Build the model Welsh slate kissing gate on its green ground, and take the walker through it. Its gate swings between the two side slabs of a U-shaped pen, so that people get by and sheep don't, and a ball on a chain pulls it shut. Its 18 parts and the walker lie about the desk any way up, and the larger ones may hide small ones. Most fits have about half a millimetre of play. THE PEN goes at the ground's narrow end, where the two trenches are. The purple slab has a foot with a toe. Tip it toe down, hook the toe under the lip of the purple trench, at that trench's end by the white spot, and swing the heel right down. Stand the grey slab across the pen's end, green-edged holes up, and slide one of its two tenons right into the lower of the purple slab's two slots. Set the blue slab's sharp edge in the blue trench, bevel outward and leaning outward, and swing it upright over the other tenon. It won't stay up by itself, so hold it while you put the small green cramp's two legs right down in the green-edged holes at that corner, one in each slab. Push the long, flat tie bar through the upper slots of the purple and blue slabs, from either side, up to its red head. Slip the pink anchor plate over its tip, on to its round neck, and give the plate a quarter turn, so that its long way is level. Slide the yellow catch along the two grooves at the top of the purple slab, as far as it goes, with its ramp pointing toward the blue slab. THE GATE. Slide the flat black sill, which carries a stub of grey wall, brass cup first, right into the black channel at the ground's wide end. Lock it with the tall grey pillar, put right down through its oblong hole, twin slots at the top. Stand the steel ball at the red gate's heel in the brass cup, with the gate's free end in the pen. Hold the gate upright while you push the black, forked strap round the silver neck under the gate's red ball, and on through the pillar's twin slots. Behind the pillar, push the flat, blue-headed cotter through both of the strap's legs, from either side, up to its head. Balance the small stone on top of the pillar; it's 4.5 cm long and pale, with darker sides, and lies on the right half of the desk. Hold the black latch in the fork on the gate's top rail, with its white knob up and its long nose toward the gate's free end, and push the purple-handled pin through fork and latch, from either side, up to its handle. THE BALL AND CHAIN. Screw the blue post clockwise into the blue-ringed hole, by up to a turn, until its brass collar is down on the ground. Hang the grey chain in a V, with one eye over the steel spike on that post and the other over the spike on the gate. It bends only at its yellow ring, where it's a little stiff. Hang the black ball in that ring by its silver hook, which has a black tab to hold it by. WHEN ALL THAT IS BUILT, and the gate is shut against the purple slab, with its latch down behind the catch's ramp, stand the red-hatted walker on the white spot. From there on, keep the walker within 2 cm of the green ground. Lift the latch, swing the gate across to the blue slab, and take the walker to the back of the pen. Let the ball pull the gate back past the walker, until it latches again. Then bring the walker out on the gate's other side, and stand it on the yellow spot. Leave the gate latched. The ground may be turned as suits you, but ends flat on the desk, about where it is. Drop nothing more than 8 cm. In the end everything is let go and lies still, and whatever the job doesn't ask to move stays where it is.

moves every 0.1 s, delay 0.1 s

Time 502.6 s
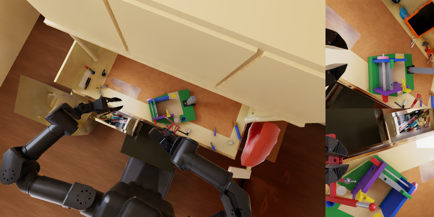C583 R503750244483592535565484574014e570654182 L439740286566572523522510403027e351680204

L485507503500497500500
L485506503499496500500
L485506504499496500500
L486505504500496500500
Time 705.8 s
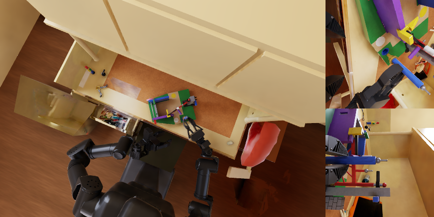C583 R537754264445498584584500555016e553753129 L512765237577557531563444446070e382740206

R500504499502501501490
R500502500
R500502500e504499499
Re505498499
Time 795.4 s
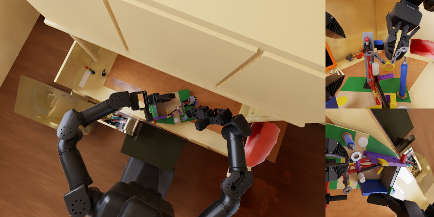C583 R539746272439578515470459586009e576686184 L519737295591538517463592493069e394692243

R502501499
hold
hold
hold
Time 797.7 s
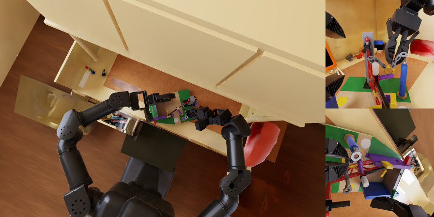C583 R540750272439578516470459586009e575688184 L519737295591538517463592493069e394692243

R499500499501500501492
R499500499502499501492
R500500497502499500492
R500499499503500500492
R500498499
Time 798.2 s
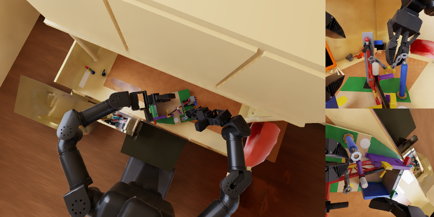C583 R540750272439577517469457585009e576689183 L519737295591538517463592493069e394692243

R500498499
hold
hold
hold
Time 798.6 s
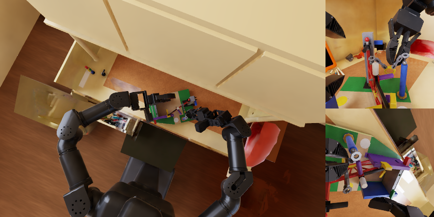C583 R540750271439577518469456585009e577688183 L519737295591538517463592493069e394692243

hold
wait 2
R501501500
R501501500501500500492
R501502501502500500492
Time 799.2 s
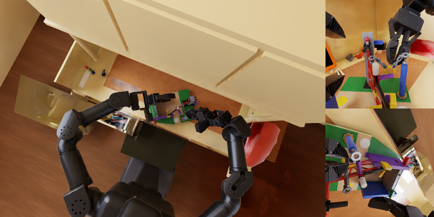C583 R540750271439577518469455584009e577688182 L519737295591538517463592493069e394692243

R500502500
R499502500501500501492
R500503500502501501492
R500503500
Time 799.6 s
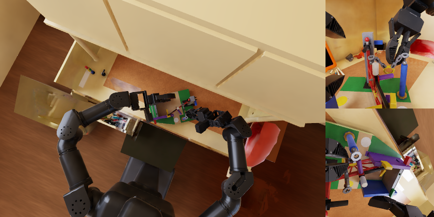C583 R540750272438576521470453583009e578688182 L519737295591538517463592493069e394692243

R500502499501500500492
R499501500502500501492
R500501500
R500502500501500500492
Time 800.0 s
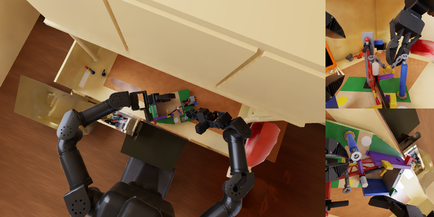C583 R540751272438575523470451582009e579688181 L519737295591538517463592493069e394692243

R499502501502500500492
R499502501503500501492
hold
R501502499502500501492
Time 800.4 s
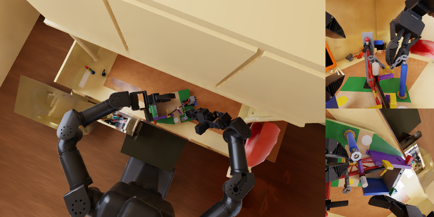C583 R540751272437574524470449581009e579688180 L519737295591538517463592493069e394692243

R500502500
R500503500502500500492
R499502501
R500502500502500501492
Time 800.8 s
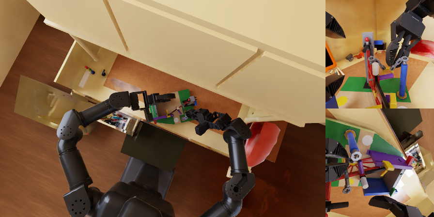C583 R540752272437574526471447580009e579689180 L519737295591538517463592493069e394692243

R500503500
R501503500
hold
hold
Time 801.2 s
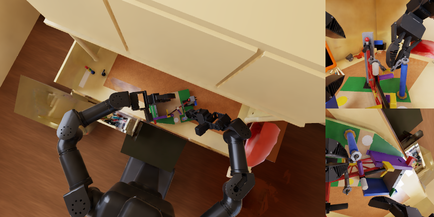C583 R540753272437573526471446579009e580689180 L519737295591538517463592493069e394692243

hold
hold
hold
R500500500501500500514
R500500500501500500510
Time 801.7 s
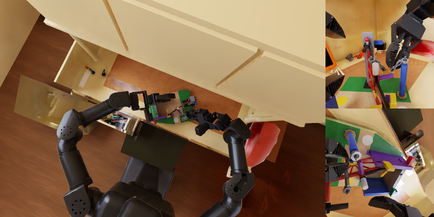C583 R540753272437573527471446579009e580689180 L519737295591538517463592493069e394692243

R500500500500500500507
hold
hold
hold
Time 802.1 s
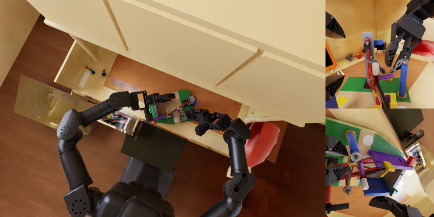C583 R540753272437573527471445579017e580689180 L519737295591538517463592493069e394692243

hold
hold
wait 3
R504496498 L496497500499498499476
R508491496 L492493499497495497476
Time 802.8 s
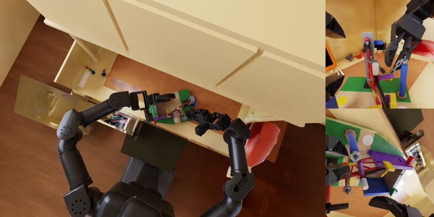C583 R540753272437573527471445579017e580689179 L519737295591538517463593493067e393692243

R508491497 L492494499497496497481
R507491497 L491497498495495497493
R508491496 L487497499493492495500
R511490496 L486498498493491495500
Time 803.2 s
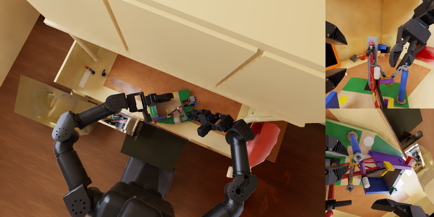C583 R542750271437573527471445579017e581688178 L515735295591535523468594484045e388692241

R506494498 L486499498494493496500
R503497500 L486498498495494496500
R502499500 L485498500495493496500
R501499500 L486499498495493496500
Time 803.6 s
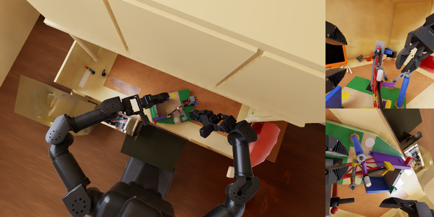C583 R544748270437572527471445579017e582687177 L509733295590531530476594474045e381693237

L491499499497496497500
L491500499497497498500
L487499501496496498500
L485500501495495497500
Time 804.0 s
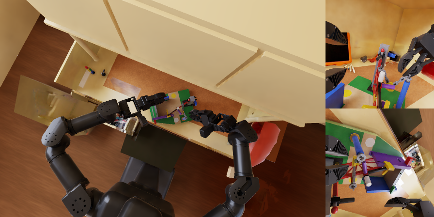C583 R544748270437572527471445578017e582687177 L505733295589529534482593467045e377693234

L485499501496495497500
L485500500496495498500
L489500500497496498500e491505492
L489500500497496498500e491505492
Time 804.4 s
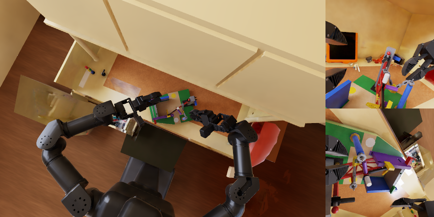C583 R544748270437573527471445579017e582687177 L499732296588528539488591461045e373693231

L486501501496496498500
L485500502496496498500
L485500502496495498500
L485501501496495497500
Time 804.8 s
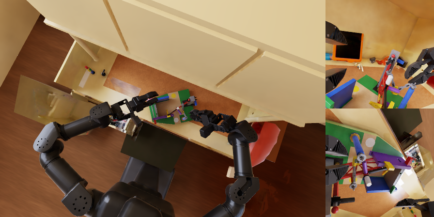C583 R544748270437573527471445579017e582687177 L494732296586528543493589456045e369694228

L485501501497496497500
L490501501498497499500
L490500501497497499500
L487500501497497498500
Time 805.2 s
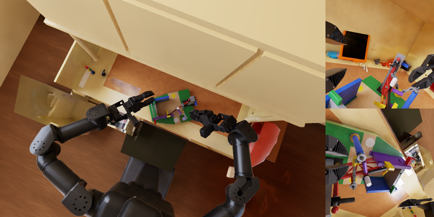C583 R544748270437573527471445579017e582687177 L489732297584527546498588452045e366693225

L484501503497496498500
L485502502496496498500
L485501502496496498500
L485501502497496498500
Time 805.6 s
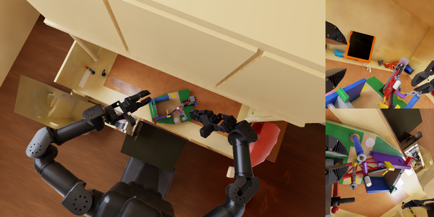C583 R544748270437573527471445579017e582687177 L483732298583527549503585448045e363692222

L485501502497496498500
L491501501498498499500
L491501501498498499500
L488502502497497498500
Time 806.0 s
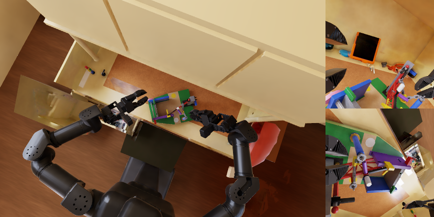C583 R544748270437573527471445579017e582687177 L478732299581527552508583445045e361692219

L485502503497496498500
L485502502497496499500
L485502502497496499500
L485502503497497498500
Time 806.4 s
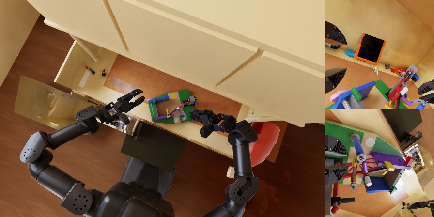C583 R544748270437573527471445579017e582687177 L473732300579527555513581442045e358691217

L485503503497497498500
L486503503497496499500
L486503502497497499500
L486503502497497498500
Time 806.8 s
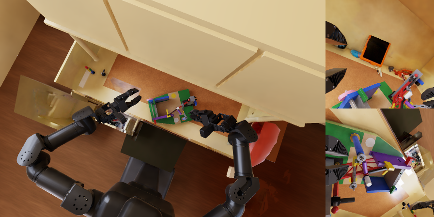C583 R544748270437573527471445579017e582687177 L467733301577527557517578440045e356690214

L484504504496496498500
L485504503497496499500
L485503503497497499500
L485504503497497498500
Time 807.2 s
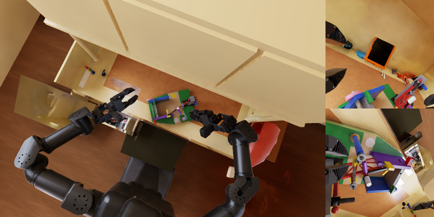C583 R544748270437573527471445579017e582687177 L462733302575528560522575437045e355689211

L484504504497496498500
L485504503497496499500
L486503503497497499500
L486504503497497499500
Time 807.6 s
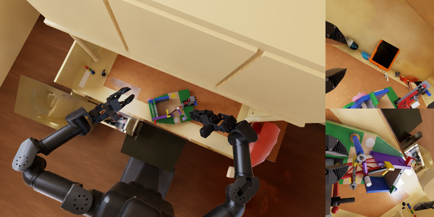C583 R544748270437573527471445579017e582687177 L456734304573529562527572436045e353688209

L484504504497497499500
L484504504497497498500
L484505504497496498500
L485505504496496499500
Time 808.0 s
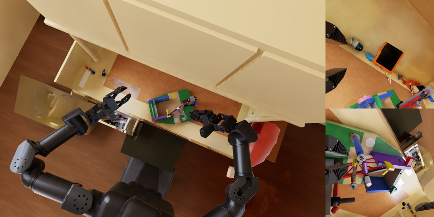C583 R544748270437573527471445579017e582687177 L451735305571529564531568434045e352688207

L485504504496497499500
L486503504498497499500
L486503504498496498500
L485505503497496498500
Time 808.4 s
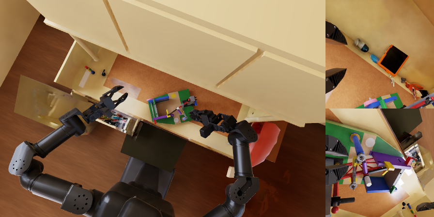C583 R544747270437573527471445579017e582687177 L445736307569530566536565433045e351687205

L484505504497497499500
L485505504497497499500
L485505505497496498500
L485506504496496498500
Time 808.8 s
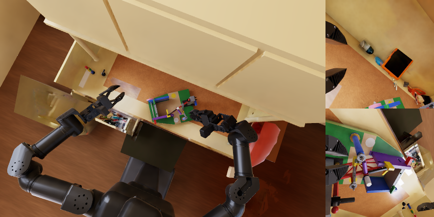C583 R544747270437573527471445579017e582687177 L440737309567531568540561432045e350687204

L484506504496497499500
L486505504497497499500
L486505504498497498500e500494500
L486505504497497498500e500494500
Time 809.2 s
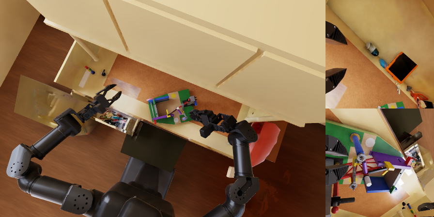C583 R544747270437573527471445579017e582687177 L434739311564533569545557431045e350686203

L484508504496496499500
L485506504497496499500
L485505505497497499500
L485506505497497499500
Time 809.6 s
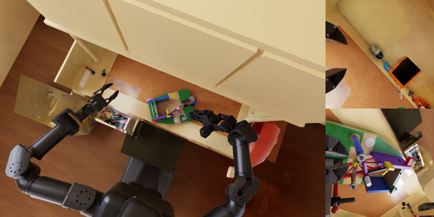C583 R544747270437573527471445579017e582687177 L429741312562534571550553431045e350685203

L485506505497496498500
L486506504497497498500
L486506504497497499500
L486507504497496499500
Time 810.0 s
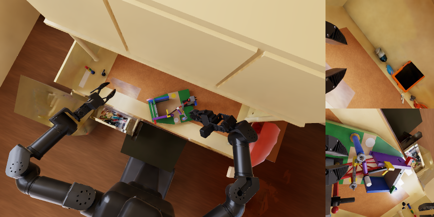C583 R544747270437573527471445579017e582687177 L424742315560535572554549431045e350685203

L486507504497496498500
L485508505496496498500
L485507505496497499500
L486507505497497499500
